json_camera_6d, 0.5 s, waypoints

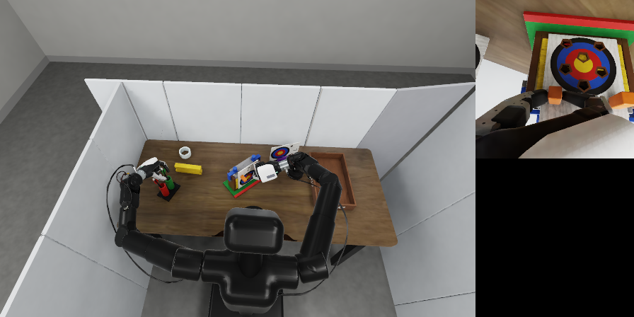R 102 57 1315, -44 -14 89, -77 56 -29, 16, tips -5 125 180, -4 159 176, -14 122 115, -33 124 111, -52 127 109. L -363 81 1307, 69 42 59, -4 -79 61, 29, tips 9 118 180, 8 166 176, 17 124 115, 36 124 110, 55 128 108. Camera 1253, -1 -57 -82
{"right": {"position": [0.102, 0.057, 1.315], "rotation": [0.458, 0.815, 0.356, -0.772, 0.563, -0.295], "gripper": 0.016, "thumb": [-0.005, 0.125, 0.180], "index": [-0.004, 0.159, 0.176], "middle": [-0.014, 0.122, 0.115], "ring": [-0.033, 0.124, 0.111], "little": [-0.052, 0.127, 0.109]}, "left": {"position": [-0.363, 0.081, 1.307], "rotation": [-0.726, 0.442, 0.527, -0.037, -0.790, 0.612], "gripper": 0.029, "thumb": [0.009, 0.118, 0.180], "index": [0.008, 0.166, 0.176], "middle": [0.017, 0.124, 0.115], "ring": [0.036, 0.124, 0.110], "little": [0.055, 0.128, 0.108]}}

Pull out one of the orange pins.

{"right": {"position": [0.102, 0.057, 1.315], "rotation": [0.456, 0.816, 0.355, -0.775, 0.560, -0.293], "gripper": 0.000, "thumb": [-0.005, 0.125, 0.180], "index": [-0.004, 0.159, 0.176], "middle": [-0.014, 0.122, 0.115], "ring": [-0.033, 0.124, 0.111], "little": [-0.052, 0.127, 0.109]}, "left": {"position": [-0.365, 0.079, 1.306], "rotation": [-0.727, 0.441, 0.527, -0.042, -0.794, 0.606], "gripper": 0.038, "thumb": [0.009, 0.118, 0.180], "index": [0.008, 0.166, 0.176], "middle": [0.017, 0.124, 0.115], "ring": [0.036, 0.124, 0.110], "little": [0.055, 0.128, 0.108]}}
